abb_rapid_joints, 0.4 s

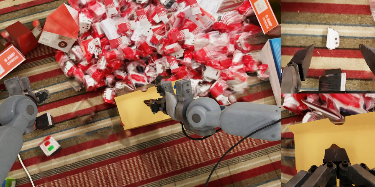R joints -34 48 -50 89 97 -4 22, 421 -56 82, 45 43 -78, 7 -89 -45, 0. L joints 21 -42 43 -77 -97 30 -34, 546 302 112, 41 1 -91, 3 -100 1, 70. Camera 139 50 1328, 24 -8 -97, -30 -95 0
T_ROB_R: MoveAbsJ [-34.4,48.4,-49.7,89.2,96.7,-4.4,21.6], vmax, fine, tool0;
T_ROB_R: g_MoveTo 0.0;
T_ROB_L: MoveAbsJ [21.2,-42.0,43.1,-77.2,-97.0,29.6,-33.7], vmax, fine, tool0;
T_ROB_L: g_MoveTo 69.9;

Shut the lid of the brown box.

T_ROB_R: MoveAbsJ [-35.0,49.8,-49.7,85.9,96.0,-4.2,20.1], vmax, fine, tool0;
T_ROB_L: g_MoveTo 70.1;
